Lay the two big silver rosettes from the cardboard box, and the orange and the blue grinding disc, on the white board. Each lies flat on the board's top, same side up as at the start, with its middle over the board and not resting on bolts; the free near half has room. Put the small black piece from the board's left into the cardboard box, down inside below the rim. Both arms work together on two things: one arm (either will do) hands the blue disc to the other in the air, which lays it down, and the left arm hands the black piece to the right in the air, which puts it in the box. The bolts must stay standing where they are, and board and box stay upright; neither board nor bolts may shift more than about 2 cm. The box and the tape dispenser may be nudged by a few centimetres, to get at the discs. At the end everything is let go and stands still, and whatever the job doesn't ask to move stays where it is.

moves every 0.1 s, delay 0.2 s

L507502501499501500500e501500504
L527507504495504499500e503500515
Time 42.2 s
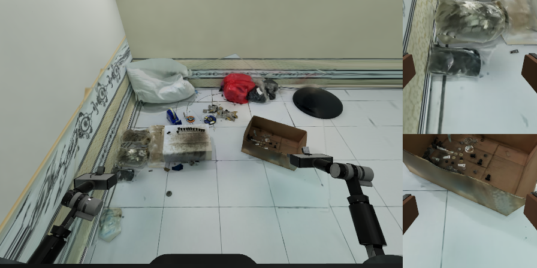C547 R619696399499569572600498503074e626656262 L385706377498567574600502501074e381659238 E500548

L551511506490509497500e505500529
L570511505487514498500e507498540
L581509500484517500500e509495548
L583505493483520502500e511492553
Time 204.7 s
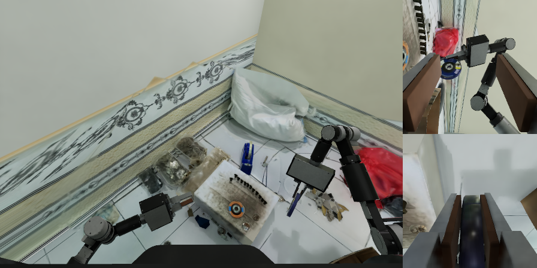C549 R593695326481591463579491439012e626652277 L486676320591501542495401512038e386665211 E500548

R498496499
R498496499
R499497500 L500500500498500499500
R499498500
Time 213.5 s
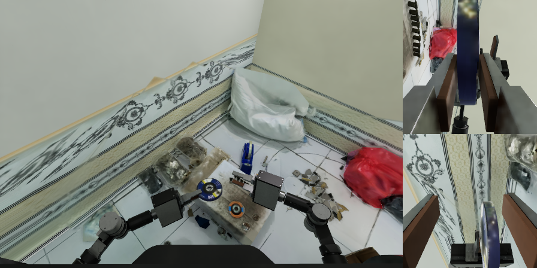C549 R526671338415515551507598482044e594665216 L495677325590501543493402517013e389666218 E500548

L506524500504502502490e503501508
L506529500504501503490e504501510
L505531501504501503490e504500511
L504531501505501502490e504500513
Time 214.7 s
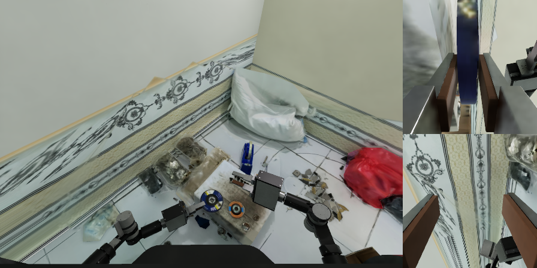C549 R526671338415515551507598482044e594665216 L498707326590501543502400499013e393667229 E500548

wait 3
L500503500e501500503
L500510500e500500508
L500511501e499500509
L500505501e500500505
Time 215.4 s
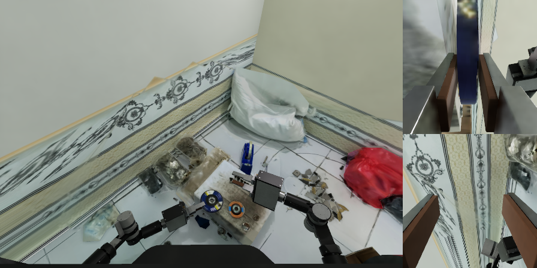C549 R526671338415515551507598482044e594665216 L498709326590501543502400499013e393667230 E500548

hold
hold
hold
hold
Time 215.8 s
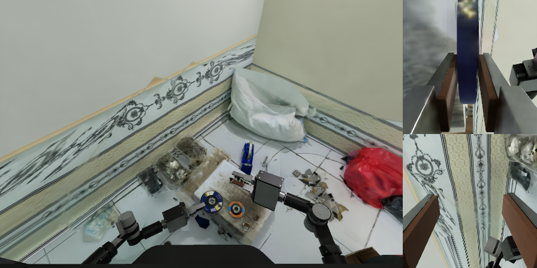C549 R526671338415515551507598482044e594665216 L498710326590501543502400499013e393667232 E500548

L500500500500500500519
L500500500500500500519
L500500500501500500508
hold
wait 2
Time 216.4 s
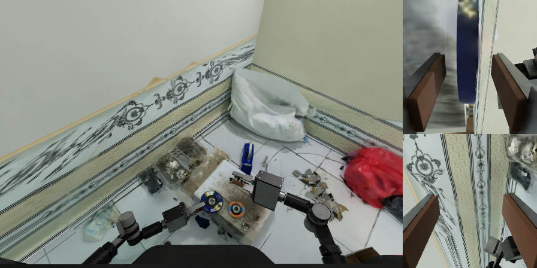C549 R526671338415515551507598482044e594665216 L498711326590501543502400499031e392667232 E500548

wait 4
L485501494e488501492
L459500481e465501477
L457500478e462499474
L480502488e482499487
L496501497
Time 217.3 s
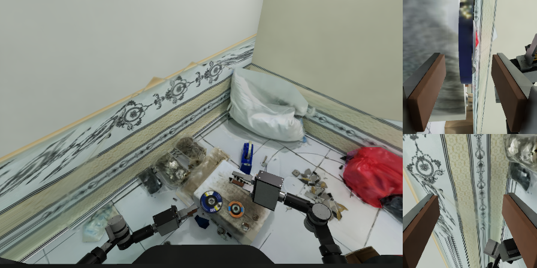C549 R526671338415515551507598482044e594665216 L488710322590500543501400498031e386667227 E500548

hold
hold
hold
hold
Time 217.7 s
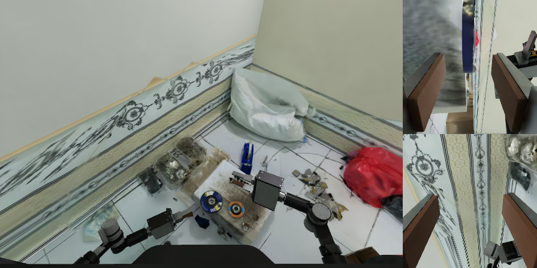C549 R526671338415515551507598482044e594665216 L485711320590501543502400498032e382667225 E500548

hold
hold
hold
hold
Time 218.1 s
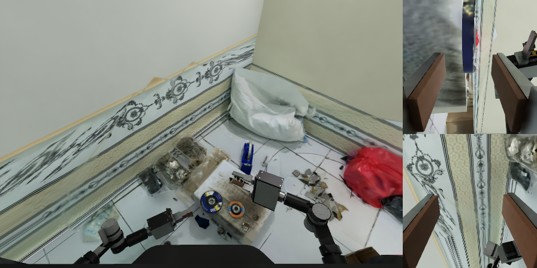C549 R526671338415515551507598482044e594665216 L485711320590501543502400498032e382667225 E500548

hold
hold
hold
hold
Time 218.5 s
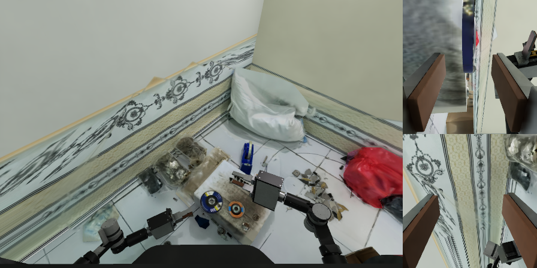C549 R526671338415515551507598482044e594665216 L485711320590501543502400498032e382667225 E500548

hold
hold
hold
hold
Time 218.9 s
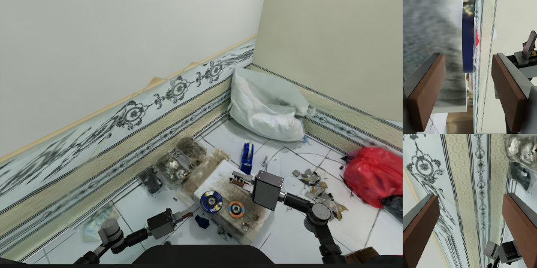C549 R526671338415515551507598482044e594665216 L485711320590501543502400498032e382667225 E500548

done
